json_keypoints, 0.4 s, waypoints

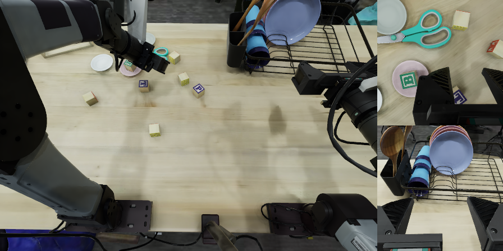R 309 -244 221, 97 1 -25, 1 -100 0, 92. L 438 170 81, 43 -33 -84, -57 -82 3, 60. Camera 20 56 526, 41 1 -91, 2 -100 0
{"right": {"points": [192.6, -245.8, 251.8, 307.9, -188.1, 221.4, 309.3, -300.3, 221.0]}, "left": {"points": [386.1, 209.0, 182.4, 415.0, 137.1, 82.4, 460.5, 202.5, 80.3]}}

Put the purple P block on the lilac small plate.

{"right": {"points": [192.6, -245.8, 251.8, 308.0, -188.0, 221.7, 309.4, -300.4, 221.3]}, "left": {"points": [340.6, 93.2, 180.7, 346.0, 23.2, 75.4, 407.1, 75.2, 74.5]}}
